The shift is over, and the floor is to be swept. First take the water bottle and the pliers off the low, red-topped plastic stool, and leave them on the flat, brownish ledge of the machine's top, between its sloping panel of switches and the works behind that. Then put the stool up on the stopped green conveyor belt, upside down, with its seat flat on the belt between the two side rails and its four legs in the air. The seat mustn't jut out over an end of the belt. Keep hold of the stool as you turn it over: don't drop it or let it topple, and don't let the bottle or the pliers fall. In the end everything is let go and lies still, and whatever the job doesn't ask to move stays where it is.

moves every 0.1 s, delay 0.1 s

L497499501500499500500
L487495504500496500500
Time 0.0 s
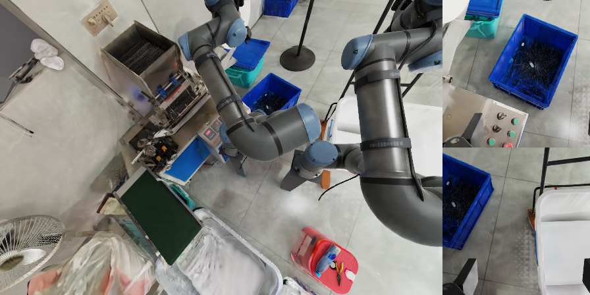C566 R625640395518589542593498464088 L494637444518587545594498466087

L472489508500492500500
L455482511499487499500
L441477511499483499500
L428473509499479499500
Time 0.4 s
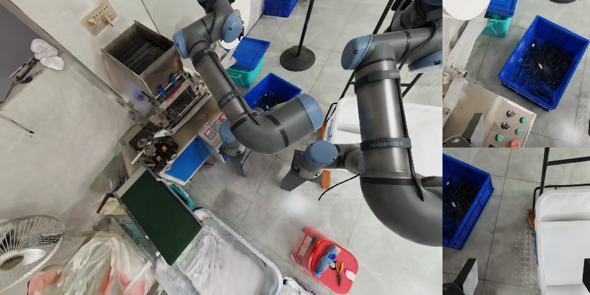C566 R625640395518589542593498464088 L479631447512588547598498480087

L418471503499477499500
L408468496499474499500
L402466487499472499500
L398464477499471499500
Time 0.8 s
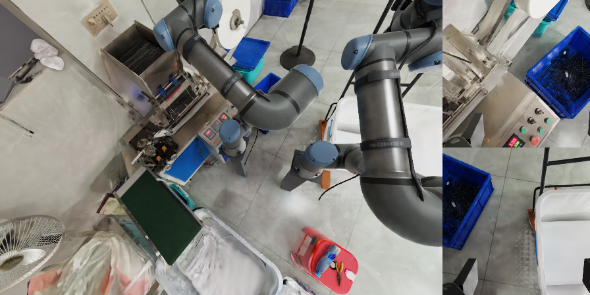C566 R625640395518589542593498464088 L447619446498588547599497512087

L397464465499470498500
L399464454500469498500
L405465444500469498500
L413467436500470498500
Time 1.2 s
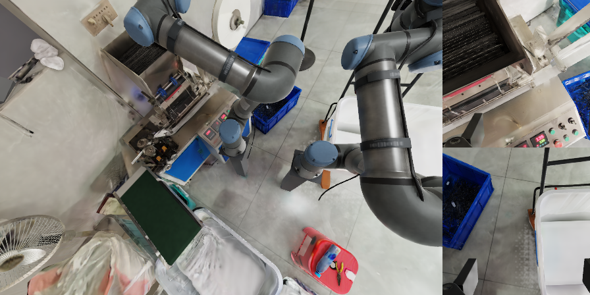C566 R625640395518589542593498464088 L410606430482589543587495549087

L422469430500471498500
L433472427500473499500
L444474427500475499500
L456477431501477499500
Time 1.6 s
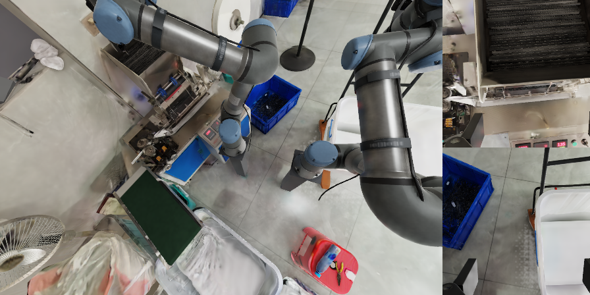C566 R625640395518589542593498464088 L385595403470589534565493576087

L466481438501480499500
L475485448501484499500
L483489460500488499500
L490494475500493499500
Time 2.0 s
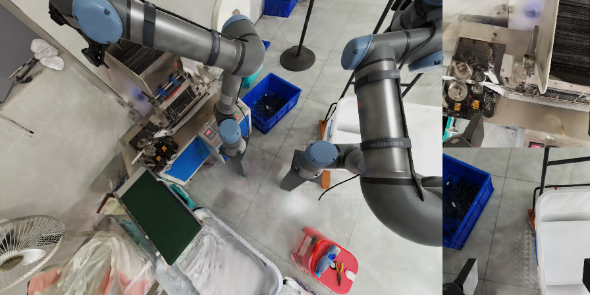C566 R625640395518589542593498464088 L375589383464589528547492588087

L496498489500497500500
L499500497
hold
hold
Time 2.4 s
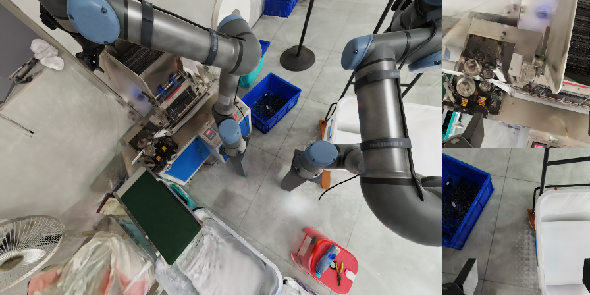C566 R625640395518589542593498464088 L374589380463589527545492589087

hold
L499499497500499500500
L495498487500496500500
L491497471500492500500
L487496454500487500500
L487495440500483500500
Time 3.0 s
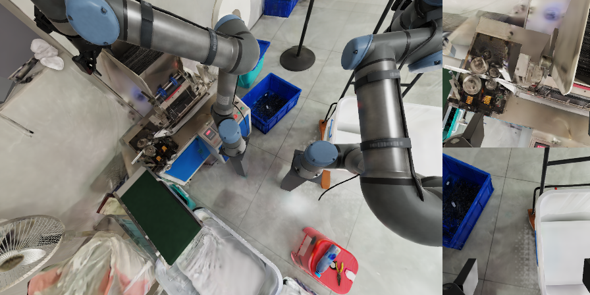C566 R625640395518589542593498464088 L371588371461589523537492593087

L488494428500480501500
L492493416500477501500
L498492406500475501500
L506492399500472501500
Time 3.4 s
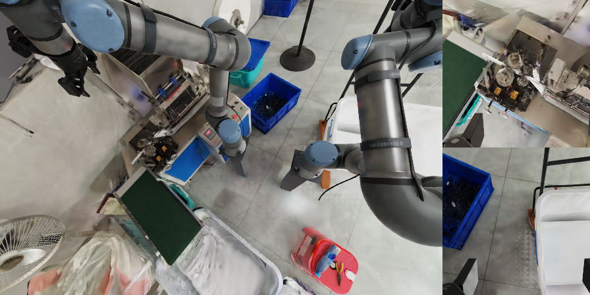C566 R625640395518589542593498464088 L369585342455589511510492599087

L517492396500471501500
L527492396500471501500
L537491397500471501500
L546492402500471501500
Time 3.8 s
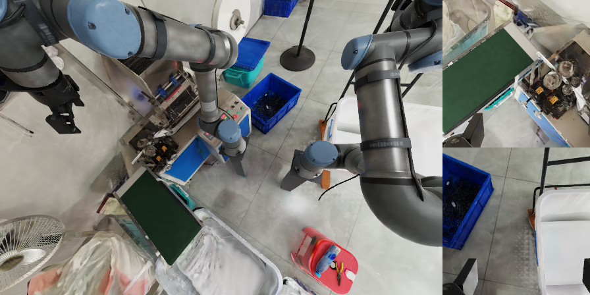C566 R625640395518589542593498464088 L378582304453588494473492596087

L554491409500471501500
L558492418500473501500
L560493429500475501500
L559494440499478500500
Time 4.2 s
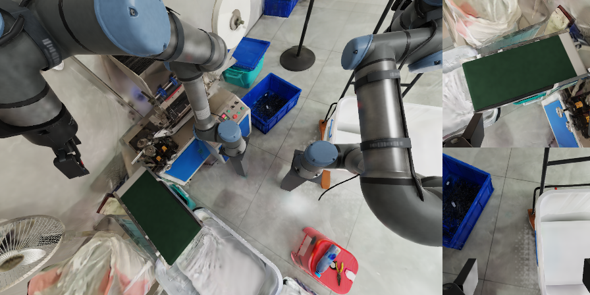C566 R625640395518589542593498464088 L399580273457587478442492581087

L555494452499481500500
L547495462499484500500
L536497474500488501500
L523498485500493500500
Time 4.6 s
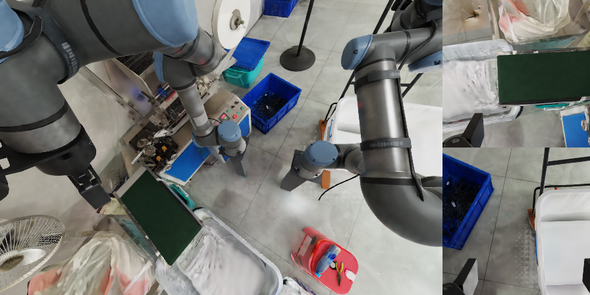C566 R625640395518589542593498464088 L417578258463587468426493567087

L510499494
L502500498
hold
hold
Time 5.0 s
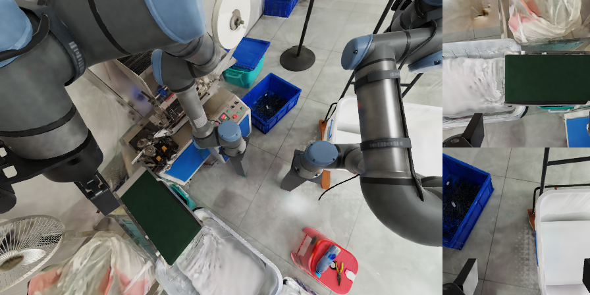C566 R625640395518589542593498463088 L420578256463587467424493565087

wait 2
R503503499499502500500
R513513495497507501500
R527528489494514503500
R541543480490521505500
R550555469488528506500
R557565456486534507500
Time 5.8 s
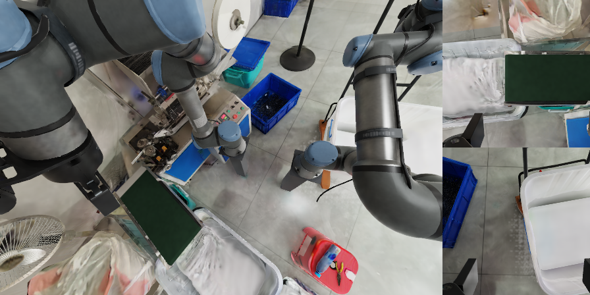C566 R638653389522594528582498443088 L420578256463587467424493565087

R559574441484539509500
R556577427483541510500
R548580412483543511500
R537579402483544512500
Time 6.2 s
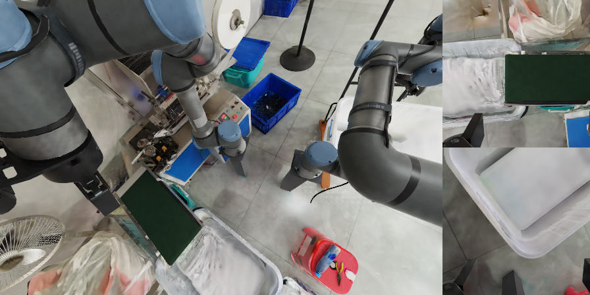C566 R659681364517599497544489411088 L420578256463587467424493565087

R523577396484545512500
R508571395485544513500
R493565398486541512500
R483556408487537512500
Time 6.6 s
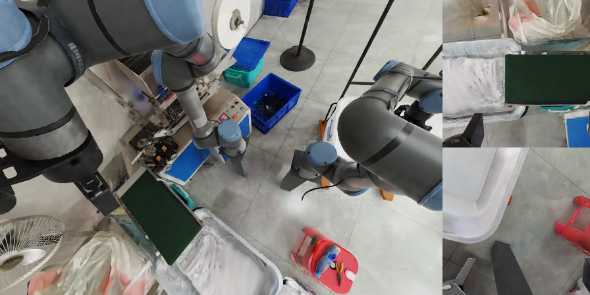C566 R665708326492596474494473404088 L420578256463587467424493565087

R475547421488532511500
R474536436491527509500
R477527453493520507500
R484516471496512504500
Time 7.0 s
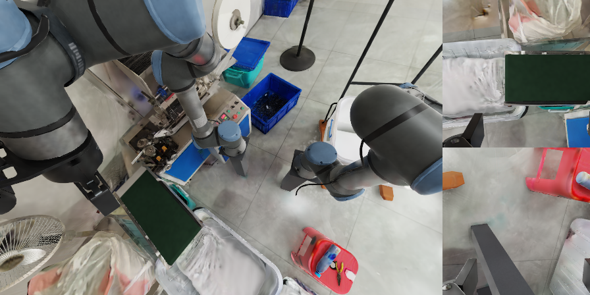C566 R657722301471590468465459416088 L420578256463587467424493565087

R493507488498505502500
R498502496
hold
hold
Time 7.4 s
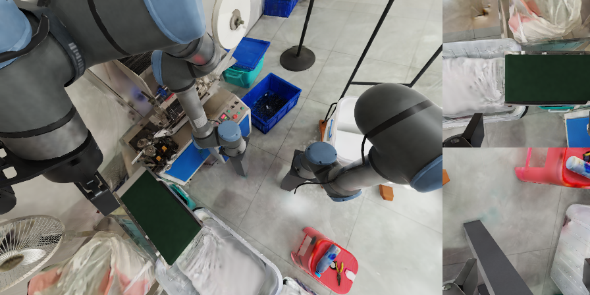C566 R655724298468589468462457418088 L420578256463587467424493565087

hold
R502502497500502499500
R508508489498507498500
R515517477497514495500
R522527462495521493500
R525536447493527490500
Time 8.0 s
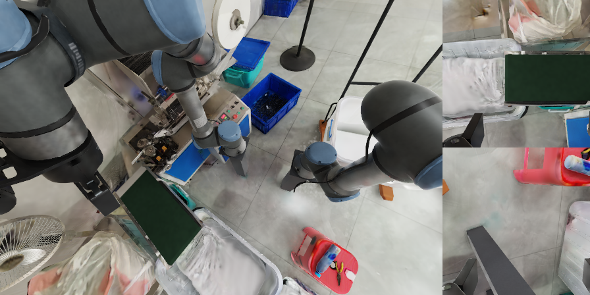C566 R659730291468590470448457426088 L420578256463587467424493565087

R523544432491533490500
R516552418490537489500
R505558405489541488500
R491563397487543488500
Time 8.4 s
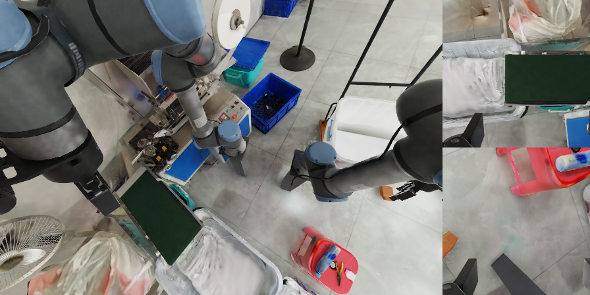C566 R667748262468591474416460463088 L420578256463587467424493565087

R475565393486544489500
R459567394485544490500
R444566400485543491500
R432564411486541492500
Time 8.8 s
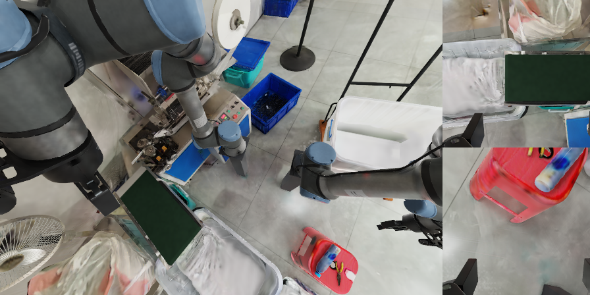C566 R654772223467591475406472521088 L420578256463587467424493565087

R426558425487537493500
R426551440488533494500
R434542456489527496500
R447532470492520498500
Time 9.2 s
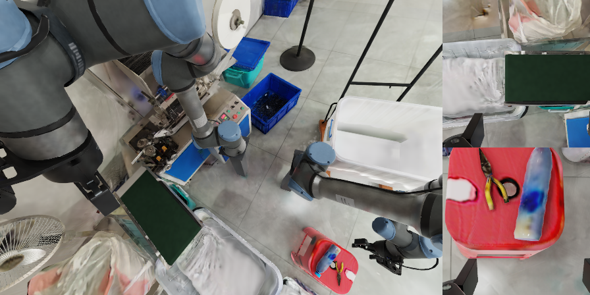C566 R628791199464590477423485562088 L420578256463587467424493565087

R467519483495512499500
R486508493498505499500
R497502498
hold
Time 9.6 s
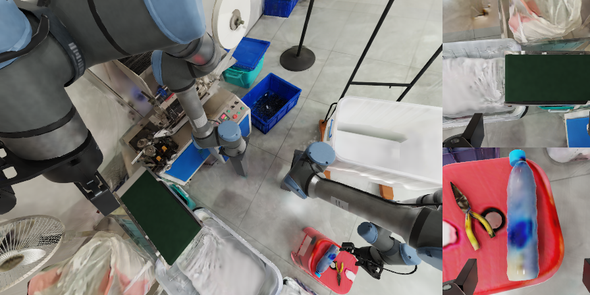C566 R621796195463590476430489570088 L420578256463587467424493565087

hold
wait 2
R497509496
R488531486
R476559475
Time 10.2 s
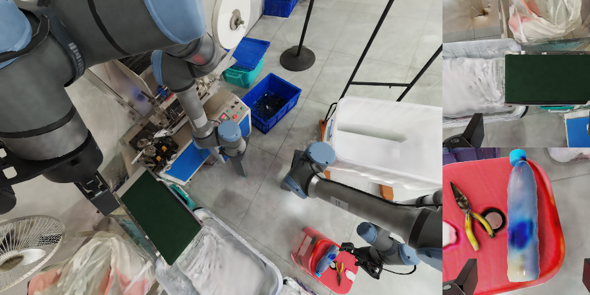C566 R619800193463590476430489570088 L420578256463587467424493565087

R464578472
R460577477
R468556487
R484527494
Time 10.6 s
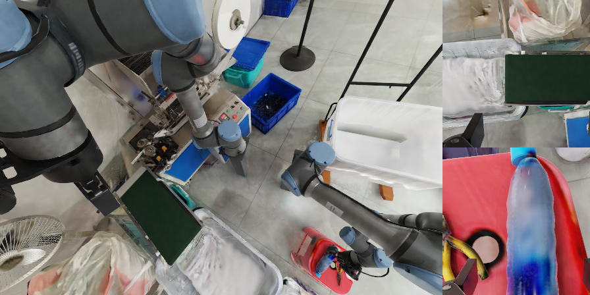C566 R606826184463590477430489570088 L420578256463587467424493565087

R496507499
hold
hold
hold
R500499500500500500460
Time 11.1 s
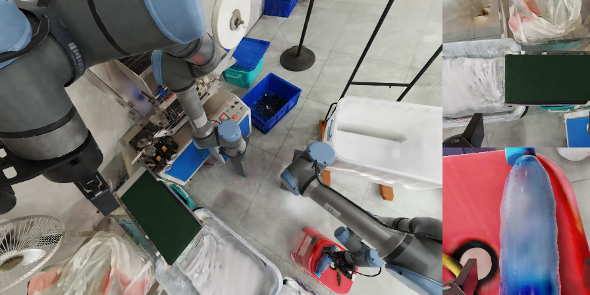C566 R605828184463590476430489570088 L420578256463587467424493565087

R500499500500500500460
R500499500500500500460
R500499499500500500460
R500499499500500500460
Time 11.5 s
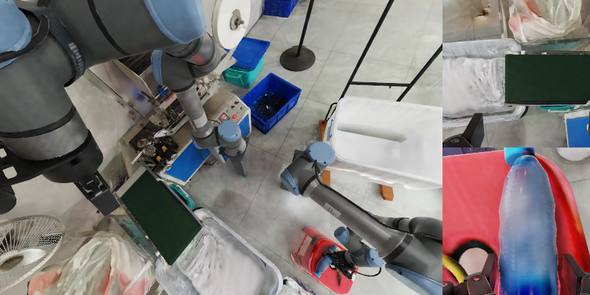C566 R605828184463590476430489570049 L420578256463587467424493565087

R500499499500500500460
R508477504500500500460
R516455509500500500460
R528444518
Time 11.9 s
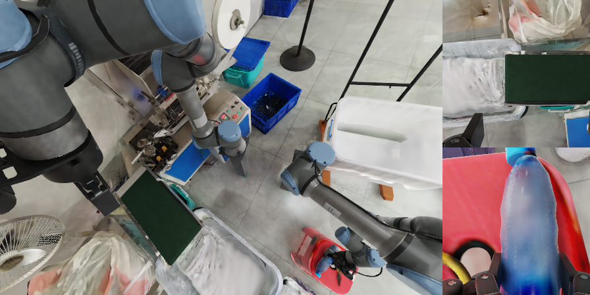C566 R607820185462590477430489570049 L420578256463587467424493565087

R535451524
R540458530
R542460532
R541462534
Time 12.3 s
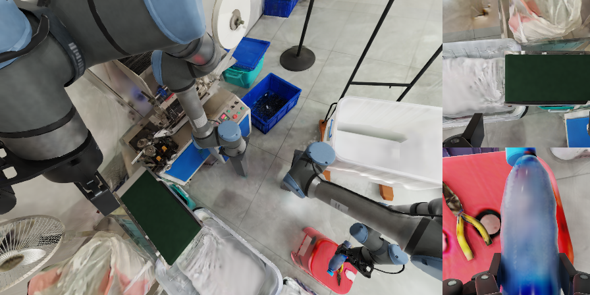C566 R620804195462590477430489570049 L420578256463587467424493565087

R541462536
R539463538
R538464540
R536464542500499500490
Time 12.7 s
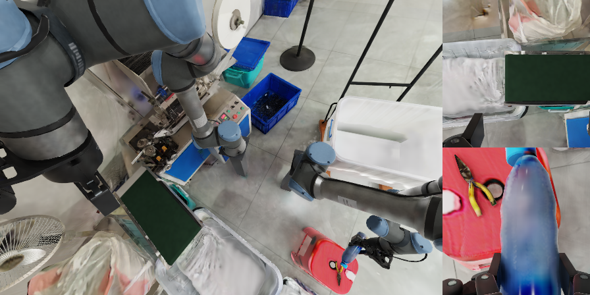C566 R635790209462590477430489570049 L420578256463587467424493565087

R535465543
R533464545
R531465546
R529464548
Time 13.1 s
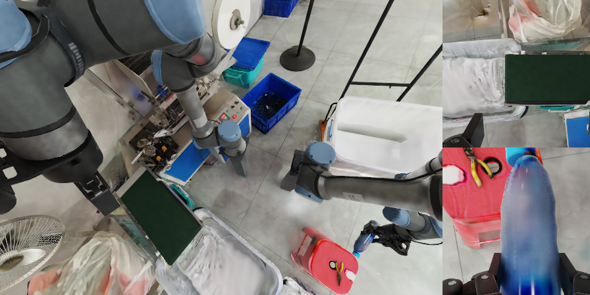C566 R646777226462590476429489570049 L420578256463587467424493565087

R527465548
R525465550
R523465550500499500490
R520465552
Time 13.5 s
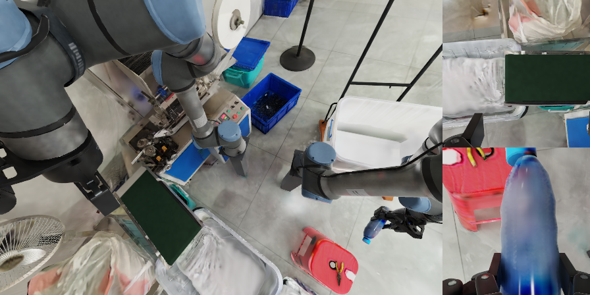C566 R656764244463590476429489570049 L420578256463587467424493565087

R518465552
R515465554
R514464554
R511464555
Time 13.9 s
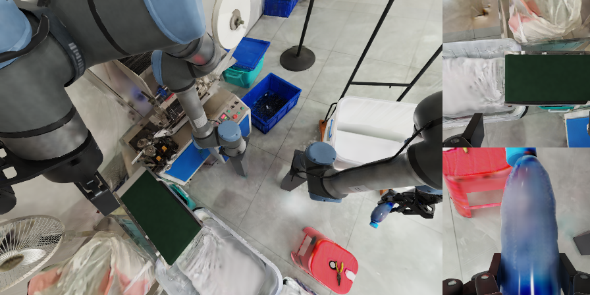C566 R661751263462589476429489569049 L420578256463587467424493565087

R510464555500499500490
R506465555
R504465555
R500465556
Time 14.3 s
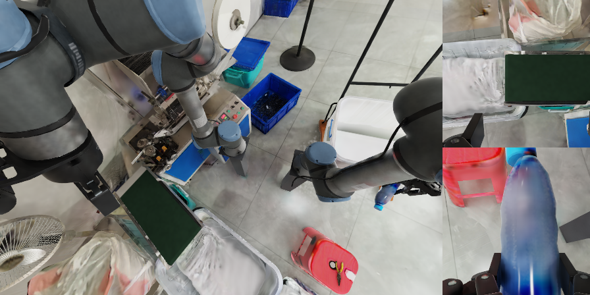C566 R663738283462589475428489568049 L420578256463587467424493565087

R499464556
R495464555
R493464555500499499490
R489465555
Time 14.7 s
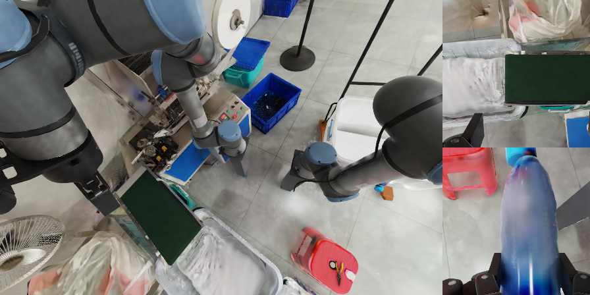C566 R661725303463589475428489568049 L420578256463587467424493565087

R487465554
R484465553
R482464552
R478464551500499500490
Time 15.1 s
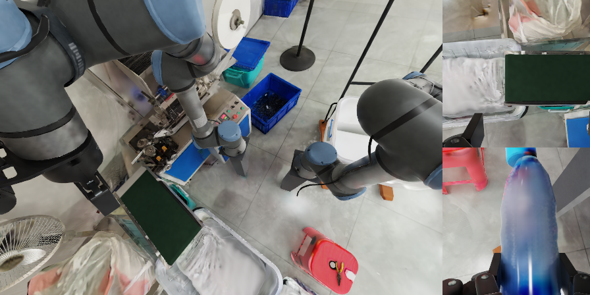C566 R655712323463590475427489568049 L420578256463587467424493565087

R475464550
R472464548
R470465547
R467465544
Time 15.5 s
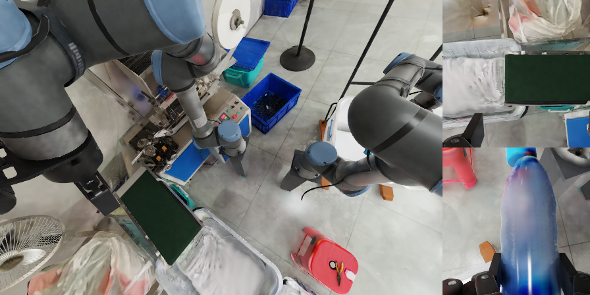C566 R644699340464590474427489567049 L420578256463587467424493565087

R465464543500499500490
R462464540
R460464539
R457465536
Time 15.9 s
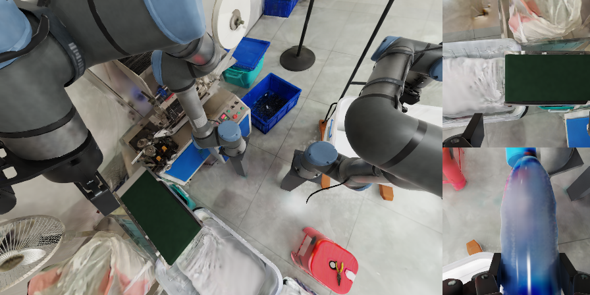C566 R630686355464590474426489567049 L420578256463587467424493565087

R456464534500499500490
R454464530
R452464528
R450465524501499500490
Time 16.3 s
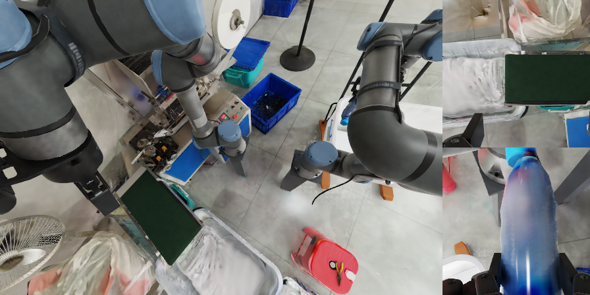C566 R614673366464590474426490566049 L420578256463587467424493565087

R449465522
R448464518
R447464516
R446464511
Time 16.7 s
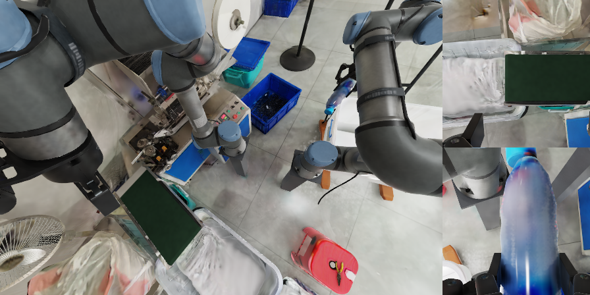C566 R595660372464590474425489565049 L420578256463587467424493565087

R445464509500499500490
R445464505
R445465503
R465478500
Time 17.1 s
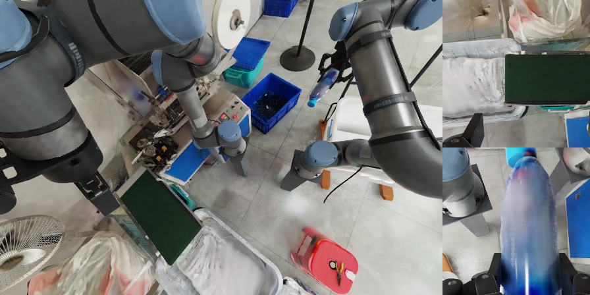C566 R574647374465590474424489565049 L420578256463587467424493565087

R485490500
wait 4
R498501505
R492502517
R482504535
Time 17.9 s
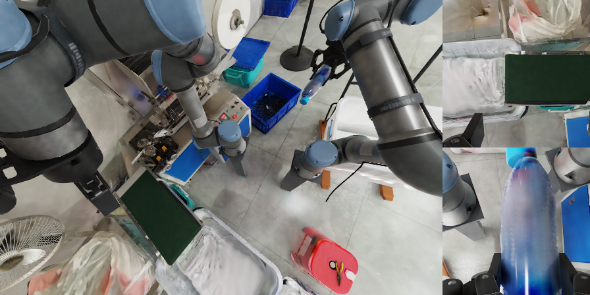C566 R570645376465590474424489565049 L420578256463587467424493565087

R470508553500499499490
R457514568
R443521579501499498490
R429529586
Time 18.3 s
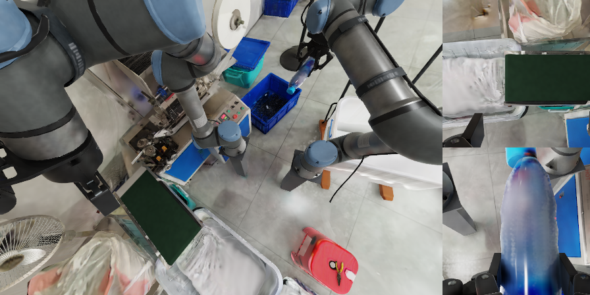C566 R556650399466590474424490564049 L420578256463587467424493565087

R413538589501500498490
R398549587
R383561580
R422543547
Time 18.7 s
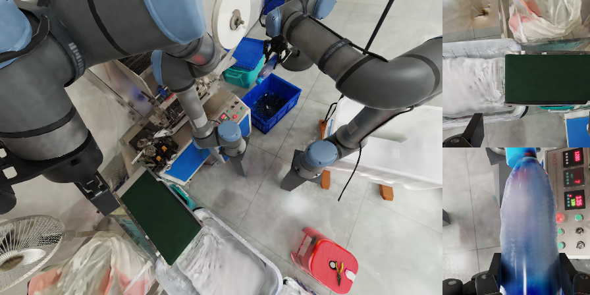C566 R520666430467591475424490564049 L420578256463587467424493565087

R416549539
R399562535501500500490
R411556529
R412560518
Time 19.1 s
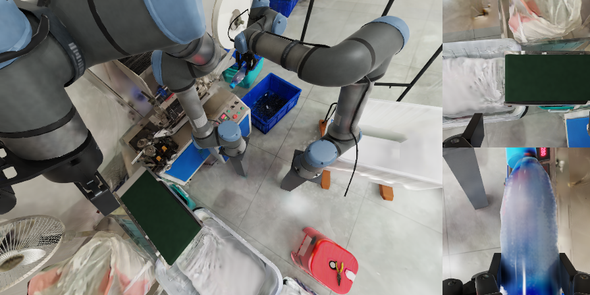C566 R485687442468591475423490564049 L420578256463587467424493565087

R401571511500501501490
R412564508
R418565497
R413573488499500501490
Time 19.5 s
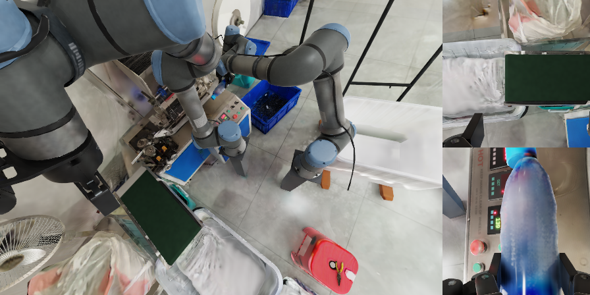C566 R458707445466591476424489564049 L420578256463587467424493565087

R424564488
R435561482
R434563477500499501490
R420582466499499501490
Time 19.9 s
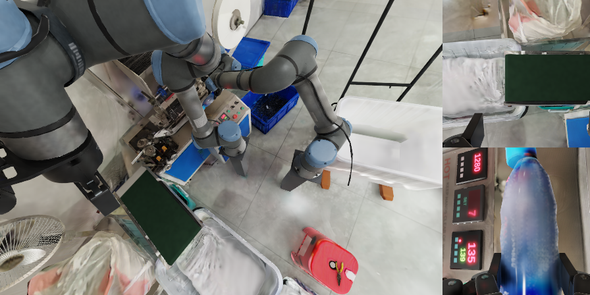C566 R428734438466590475424489564049 L420578256463587467424493565087

R439567468
R457551473
R474531483
R489514492
